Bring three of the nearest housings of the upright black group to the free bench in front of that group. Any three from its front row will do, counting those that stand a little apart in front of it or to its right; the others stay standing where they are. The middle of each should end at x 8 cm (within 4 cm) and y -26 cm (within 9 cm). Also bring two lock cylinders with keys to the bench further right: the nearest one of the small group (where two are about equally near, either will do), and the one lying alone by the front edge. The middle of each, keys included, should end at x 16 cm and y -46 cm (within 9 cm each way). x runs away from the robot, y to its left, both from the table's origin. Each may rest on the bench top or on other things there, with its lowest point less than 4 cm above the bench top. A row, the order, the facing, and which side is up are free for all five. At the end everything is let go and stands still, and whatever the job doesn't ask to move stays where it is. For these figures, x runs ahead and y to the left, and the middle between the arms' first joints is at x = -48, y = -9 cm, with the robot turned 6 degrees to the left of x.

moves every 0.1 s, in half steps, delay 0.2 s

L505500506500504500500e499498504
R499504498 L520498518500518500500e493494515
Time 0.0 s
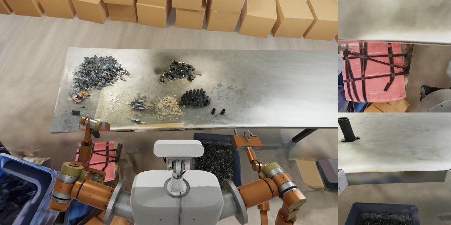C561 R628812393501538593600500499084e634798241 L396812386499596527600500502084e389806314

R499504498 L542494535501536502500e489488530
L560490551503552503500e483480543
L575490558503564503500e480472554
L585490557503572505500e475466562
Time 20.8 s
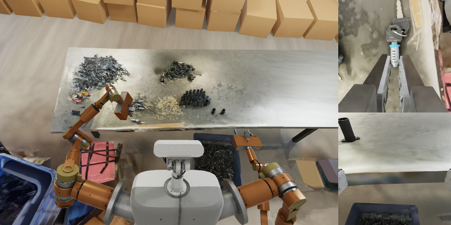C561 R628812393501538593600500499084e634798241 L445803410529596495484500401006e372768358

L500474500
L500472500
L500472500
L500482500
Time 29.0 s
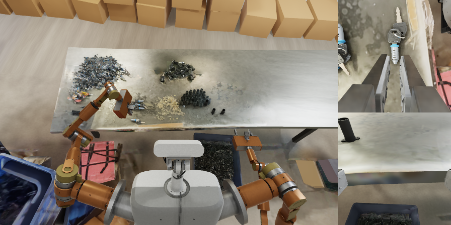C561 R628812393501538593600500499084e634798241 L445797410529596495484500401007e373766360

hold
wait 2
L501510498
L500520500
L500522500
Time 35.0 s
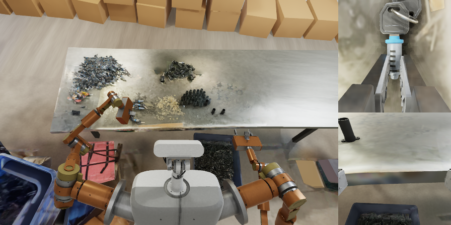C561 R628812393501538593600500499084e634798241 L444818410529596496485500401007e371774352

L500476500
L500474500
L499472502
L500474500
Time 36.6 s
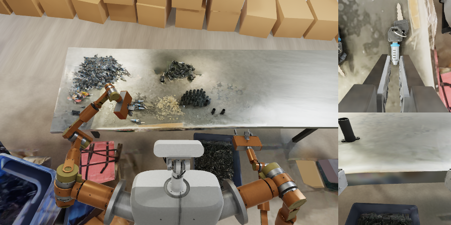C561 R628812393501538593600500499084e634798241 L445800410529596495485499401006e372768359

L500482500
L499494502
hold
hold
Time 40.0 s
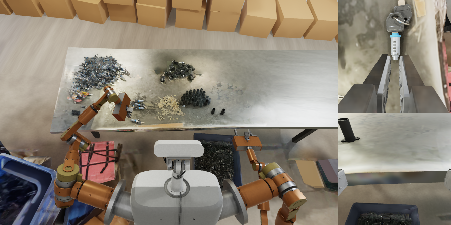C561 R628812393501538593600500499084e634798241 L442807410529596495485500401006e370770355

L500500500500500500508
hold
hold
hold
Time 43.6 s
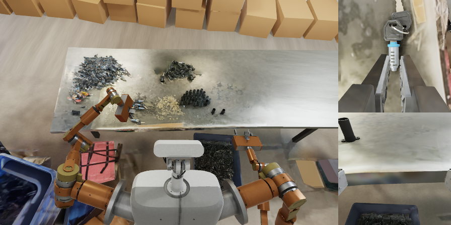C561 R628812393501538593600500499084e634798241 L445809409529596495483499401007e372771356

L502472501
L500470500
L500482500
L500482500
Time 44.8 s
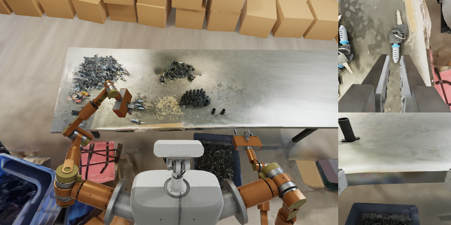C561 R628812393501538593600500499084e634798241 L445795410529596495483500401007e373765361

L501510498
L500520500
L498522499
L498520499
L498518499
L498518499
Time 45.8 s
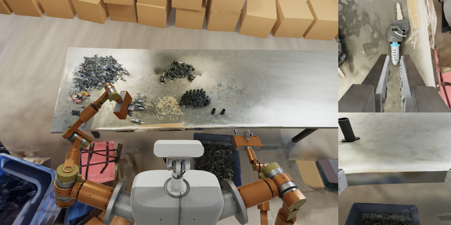C561 R628812393501538593600500499084e634798241 L444802410529596495484500401007e372768358

L498510501
L498508501
L496506501
L496506501
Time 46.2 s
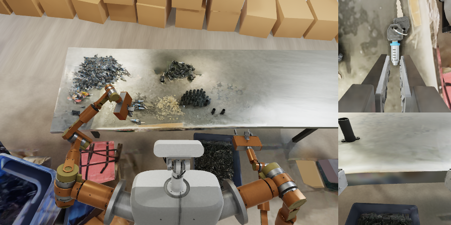C561 R628812393501538593600500499084e634798241 L444804410529596495483500401007e371769357

L496506501
L496504501
L496504501
L498504501
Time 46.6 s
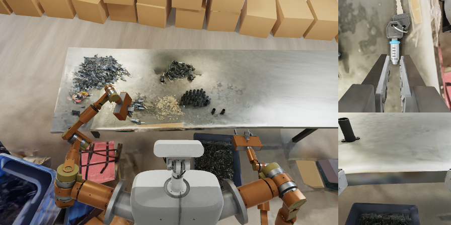C561 R628812393501538593600500499084e634798241 L443805410529596495483500401007e371769357

L498504501
L496504501
L496504499
L498504501
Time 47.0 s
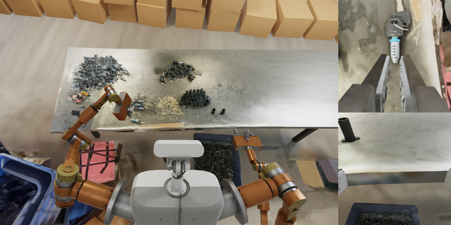C561 R628812393501538593600500499084e634798241 L443806410529596495483500401007e371769356

L498504501
L498504501
L496504501
L496504501
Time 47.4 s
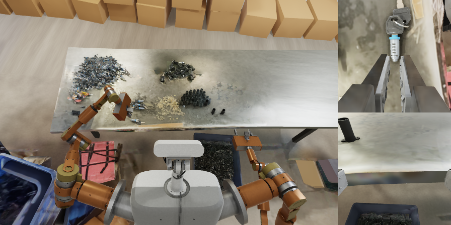C561 R628812393501538593600500499084e634798241 L442806410529596495483500401007e370770356

L498504499
L500502500500500500525
L500500500500500500525
L500500500500500500508
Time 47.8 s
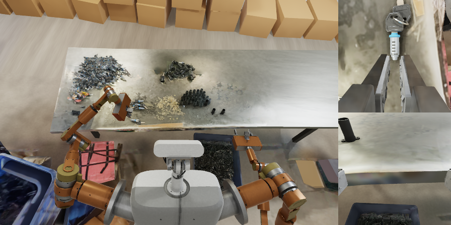C561 R628812393501538593600500499084e634798241 L442807410529596495483500401007e370770356

hold
hold
hold
hold
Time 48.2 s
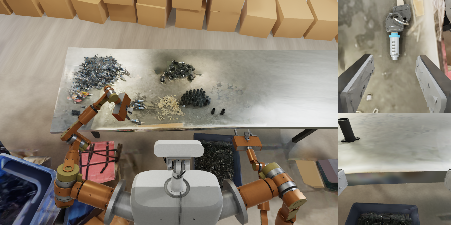C561 R628812393501538593600500499084e634798241 L442807410529596495483499401032e370770356

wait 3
L502508501
L506518502500498500500
L506522500500496500500
L507520498
L504514499
L504512499500498500500
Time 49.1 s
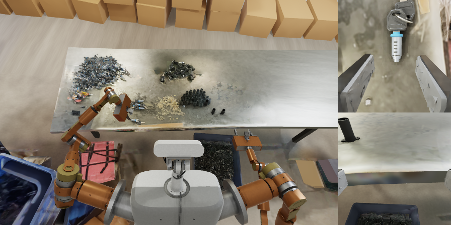C561 R628812393501538593600500499084e634798241 L442810411529596496485500401032e370771355

L504514499
L504514499500498500500
L502512499
L502512499
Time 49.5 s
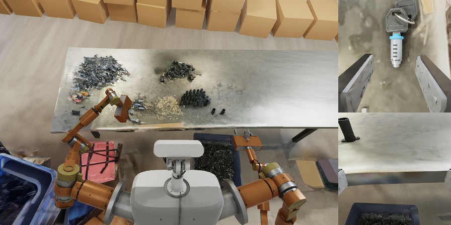C561 R628812393501538593600500499084e634798241 L443813410529596496486500401032e370772354

L502512499
L504510499
L502506501
L502506501
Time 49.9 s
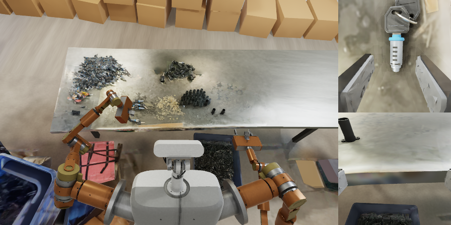C561 R628812393501538593600500499084e634798241 L444815410529596496486500401032e371773353

L502508499
L502508499
L502506501
L502504501
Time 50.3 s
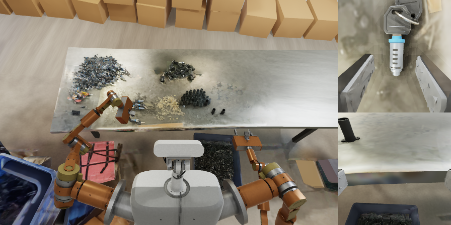C561 R628812393501538593600500499084e634798241 L444817410529596496487500401032e371774353

L502504499
L502506499
L500506500
L500504500
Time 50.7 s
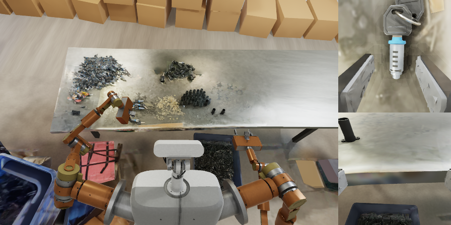C561 R628812393501538593600500499084e634798241 L445818410529596496487500401032e371774352

L502504499
L502504499
L500506500
L500506500
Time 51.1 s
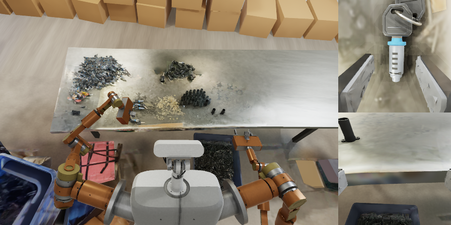C561 R628812393501538593600500499084e634798241 L445819410529596496487500401032e371775352

L502504499
L502504499
L502502501500500500476
L500502500500500500476
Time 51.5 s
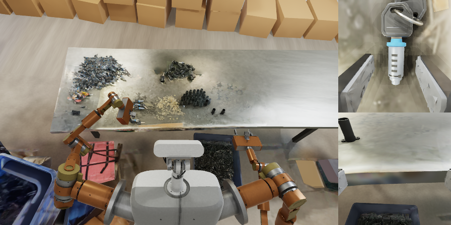C561 R628812393501538593600500499084e634798241 L445820410529596496487500401032e372775352

L500500500500500500493
hold
hold
hold
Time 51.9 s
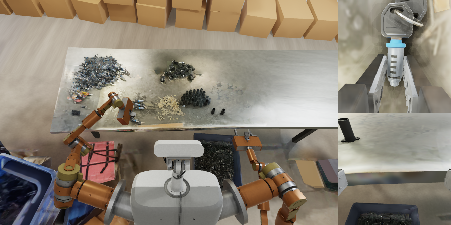C561 R628812393501538593600500499084e634798241 L445820410529596496487500401012e372775352

L500500500500500500504
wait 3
L500488500
L500476500
L498474499
L499474502
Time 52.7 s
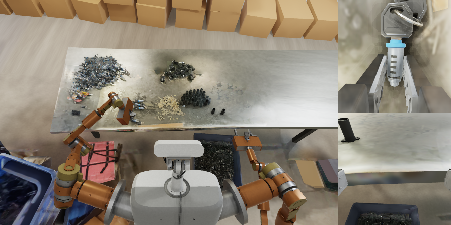C561 R628812393501538593600500499084e634798241 L445819410529596496486500401012e372775352

L500474500
L500472500
L502470501
L502472501
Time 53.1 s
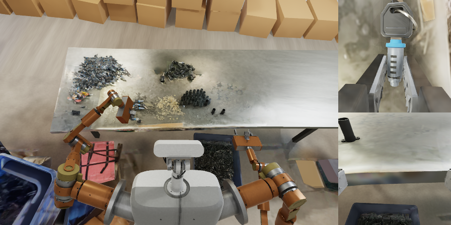C561 R628812393501538593600500499084e634798241 L445814410529596496486500401012e372773354

L500474500
L499472502
L499472502
L500472500
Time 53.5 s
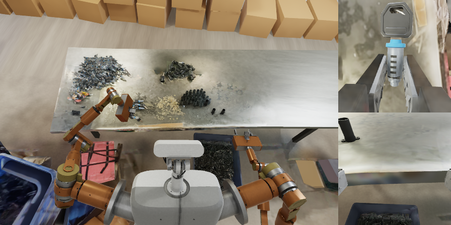C561 R628812393501538593600500499084e634798241 L445808410529596496486500401012e372771356

L500482500
L502480501
L500474500
L500470500
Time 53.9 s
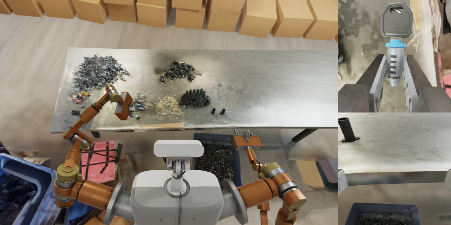C561 R628812393501538593600500499084e634798241 L445803410529596496486500401012e372769358

L500472500
L502480501
L499492502
hold
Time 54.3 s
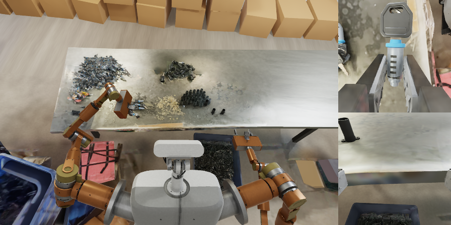C561 R628812393501538593600500499084e634798241 L445798410529596496486500401012e373767359

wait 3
L518504501500502500500e513498506
L567510507497512495500e541494523
L628514513497524491500e582484541
L680516514497532489500e617472554
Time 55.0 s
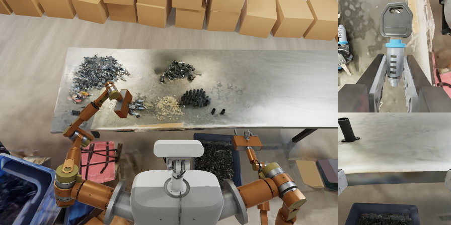C561 R628812393501538593600500499084e634798241 L448798410529595495484500401012e376766361

L713514514502536488500e644456556
L723510508505536491500e660442550
L724500506511536493500e670428538
L707492508518534495500e666420523
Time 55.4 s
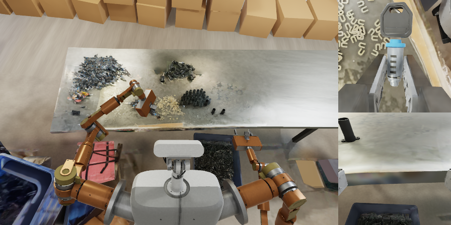C561 R628812393501538593600500499084e634798241 L481801413534593487465500406012e396761370

L677486509521528498500e650422507
L644478514523522499500e626426496
L602478514519516499500e593444490
L560484508513508500500e557466490
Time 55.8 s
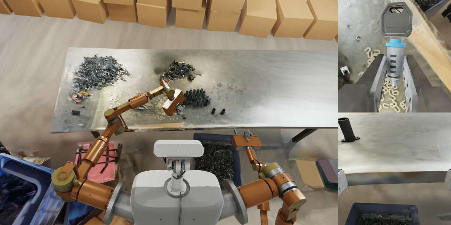C561 R628812393501538593600500499084e634798241 L527801416535593490442513420012e432744375

L524492503e522486496
hold
hold
hold
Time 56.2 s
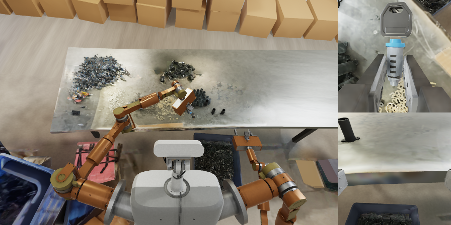C561 R628812393501538593600500499084e634798241 L539797417535594496437520425012e444737374

hold
hold
L500512500
L500524500
L500530500
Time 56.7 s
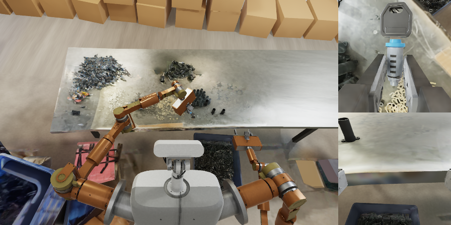C561 R628812393501538593600500499084e634798241 L539798417535594496437520425012e444737374

L500530500
L500520500
L500520500
L500524500
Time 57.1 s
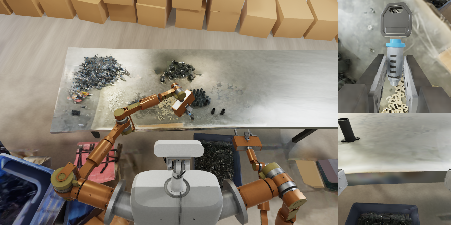C561 R628812393501538593600500499084e634798241 L538804418535594496438520424012e444740373

L500528500
L501530498
L501520498e502498501
L500520500e502496501
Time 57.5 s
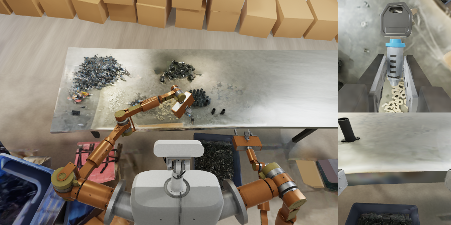C561 R628812393501538593600500499084e634798241 L538808418535594496438520424012e444742372

L499526502
L500528500
L499528498
L501520498
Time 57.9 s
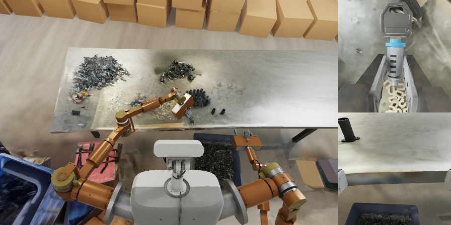C561 R628812393501538593600500499084e634798241 L538814418535594496438520424012e445743372

L500512500
L500512500
L500510500
L500506500
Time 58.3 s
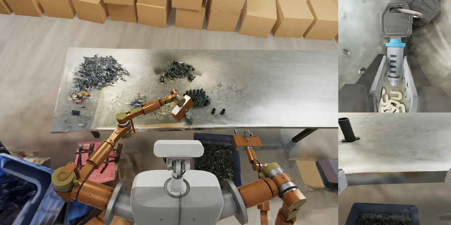C561 R628812393501538593600500499084e634798241 L538818418535594496438520424012e445745371

L500502500500500500515
L500500500500500500515e503490503
L500500500500502500505e501490502
hold
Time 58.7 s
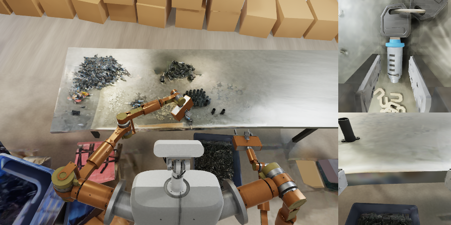C561 R628812393501538593600500499084e634798241 L538819417535594496438520424024e446745370

hold
hold
L500488500
L502476499
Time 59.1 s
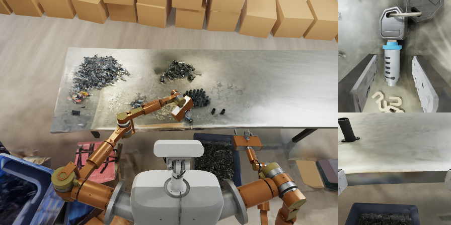C561 R628812393501538593600500499084e634798241 L539819417535594496437520425026e446745370

L502482501
L500482500
L500476500
L500484500
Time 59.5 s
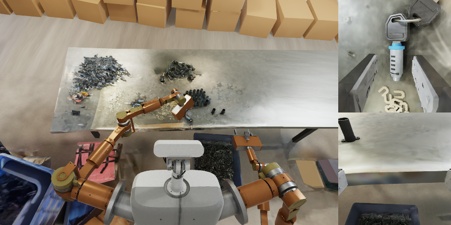C561 R628812393501538593600500499084e634798241 L539816417534594496437520425026e445743371

L500484500
L500476500
L500476500
L499484502
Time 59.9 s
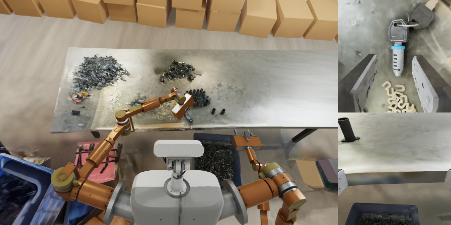C561 R628812393501538593600500499084e634798241 L539812417534594496437520425026e445741372

Le498488506
hold
hold
hold
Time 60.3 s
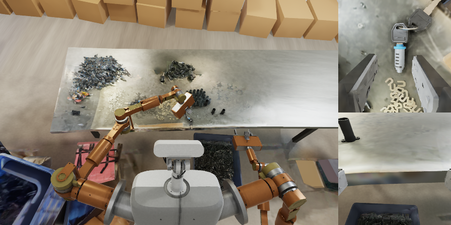C561 R628812393501538593600500499084e634798241 L539809417534594495437520425026e444739373

hold
L480504503496494501500e484506504
L429514514487482502500e442526512
L363520532480468503500e389550517
L308522543480454504500e345568510
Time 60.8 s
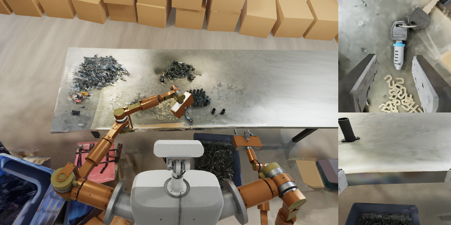C561 R628812393501538593600500499084e634798241 L538808417535594495438519424026e443739374

L264516550481444507500e318570494
L236508551485440508500e311564477
L244498545491444510500e327548463
L285490528495454509500e361534461
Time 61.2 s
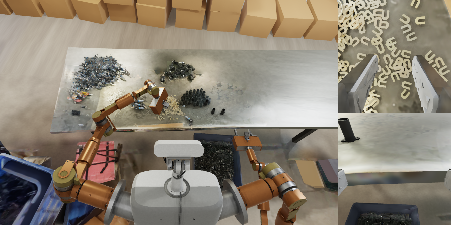C561 R628812393501538593600500499084e634798241 L493812427533594494471504404026e409752375

L362494515500470506500e415518470
L447500503499488502500e468508488
L490500499
hold
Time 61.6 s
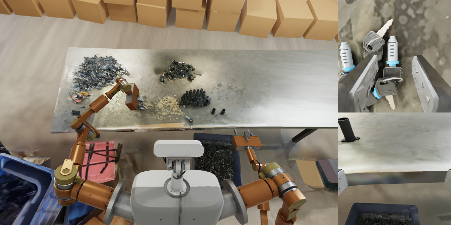C561 R628812393501538593600500499084e634798241 L455810433529596500500500400026e383759368

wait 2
R491502508499498502500e505504510
R464502529496490507500e521516540
R428504552491480510500e538528582
R407500568486474511500e550534617
